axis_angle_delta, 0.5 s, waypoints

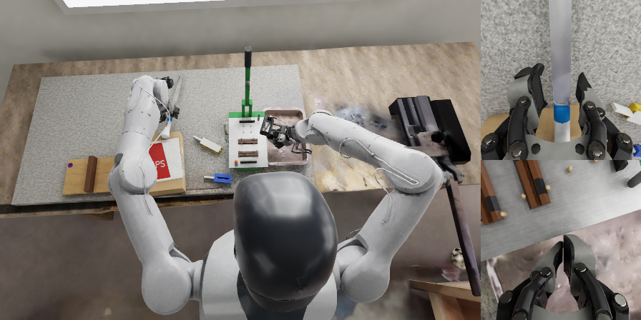R 488 -82 41, 20 58 -79, 94 -34 -1, 0. L 621 321 49, 19 -2 -98, -12 -99 0, 38. Camera 57 57 1015, 34 -1 -94, -6 -100 -1

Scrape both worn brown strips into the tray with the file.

right position: 0.0 0.0 0.0
left position: 0.4 0.3 -0.1; rotation: -0.06 -0.04 1.00 1.0
